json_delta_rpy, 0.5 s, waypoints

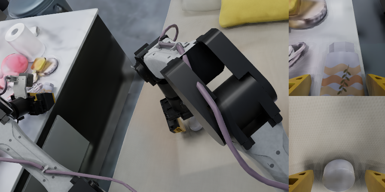R 268 95 16, -2 -1 -100, 51 -86 0, 59. L 348 646 8, 80 -3 -60, -3 -100 2, 64. Camera -121 -204 714, 48 48 -73, 26 -88 -40

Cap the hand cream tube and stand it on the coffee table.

{"right": {"position": {"x": 0.0, "y": -0.1, "z": -0.3}, "grip": 0.00}, "left": {"position": {"x": 0.0, "y": -0.1, "z": 0.0}, "grip": 0.04}}
